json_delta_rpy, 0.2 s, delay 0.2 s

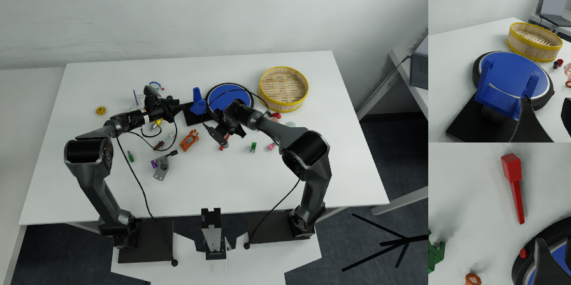R 355 -75 85, 31 5 -95, 67 70 26, 20. L 429 108 154, 48 -83 -27, -81 -54 22, 29. Camera -144 -4 924, 46 -1 -89, -6 -100 -1

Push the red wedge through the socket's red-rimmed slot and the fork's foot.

{"right": {"position": {"x": -3.9, "y": 2.4, "z": -2.9}, "rotation": {"roll": -1.0, "pitch": 1.8, "yaw": 2.0}, "grip": 0.21}, "left": {"grip": 0.30}}
